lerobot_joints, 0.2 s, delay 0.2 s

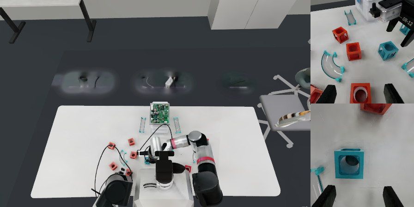R joints -89 -24 89 -95 117 -64 100, 247 67 72, 1 16 -99, 100 -2 0, 67. L joints 48 34 -9 -125 -23 -13 55, 127 248 117, 79 -31 -53, -37 -93 0, 67. Camera -89 17 1425, 51 2 -86, 0 -100 -2
{"right_j1.pos": -89.0, "right_j2.pos": -24.3, "right_j3.pos": 89.2, "right_j4.pos": -95.1, "right_j5.pos": 116.6, "right_j6.pos": -64.2, "right_j7.pos": 99.6, "right_grip.pos": 78, "left_j1.pos": 47.9, "left_j2.pos": 33.6, "left_j3.pos": -8.7, "left_j4.pos": -125.5, "left_j5.pos": -23.1, "left_j6.pos": -12.9, "left_j7.pos": 54.6, "left_grip.pos": 78}

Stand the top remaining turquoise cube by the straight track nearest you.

{"right_j1.pos": -98.0, "right_j2.pos": -36.4, "right_j3.pos": 90.5, "right_j4.pos": -95.7, "right_j5.pos": 102.4, "right_j6.pos": -78.9, "right_j7.pos": 88.2, "right_grip.pos": 78, "left_j1.pos": 47.9, "left_j2.pos": 33.6, "left_j3.pos": -8.7, "left_j4.pos": -125.5, "left_j5.pos": -23.1, "left_j6.pos": -12.9, "left_j7.pos": 54.6, "left_grip.pos": 78}
